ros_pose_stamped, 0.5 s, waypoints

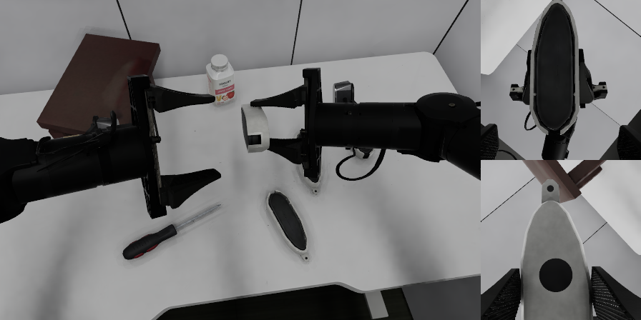R 326 -36 294, 36 88 -30, -65 0 -76, 49. L 274 43 343, 29 -92 -26, 61 -3 79, 87. Camera 29 29 693, 52 -6 -86, -11 -99 0
right_pose: {position: {x: 0.3264, y: -0.0359, z: 0.2936}, orientation: {x: -0.702, y: 0.399, z: 0.076, w: 0.585}}
right_gripper: {position: 0.0492}
left_pose: {position: {x: 0.2742, y: 0.0434, z: 0.3433}, orientation: {x: 0.711, y: 0.351, z: -0.094, w: 0.602}}
left_gripper: {position: 0.0870}

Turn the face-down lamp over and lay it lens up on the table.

right_pose: {position: {x: 0.3217, y: -0.0310, z: 0.3072}, orientation: {x: -0.698, y: 0.385, z: 0.083, w: 0.598}}
right_gripper: {position: 0.0355}
left_pose: {position: {x: 0.2755, y: 0.0415, z: 0.3463}, orientation: {x: 0.708, y: 0.349, z: -0.096, w: 0.607}}
left_gripper: {position: 0.0868}
